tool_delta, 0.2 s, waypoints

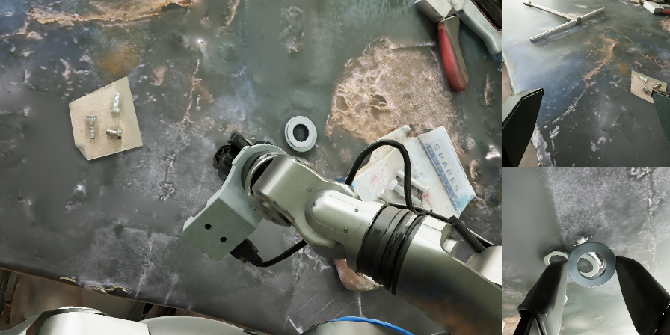R 258 660 68, 8 99 15, -80 -3 60, 36. L -66 569 114, 70 28 65, 69 -4 -72, 82. Camera 705, 39 92 10, 92 -39 0

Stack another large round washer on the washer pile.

R497500500500500501464 L500500500500500500501
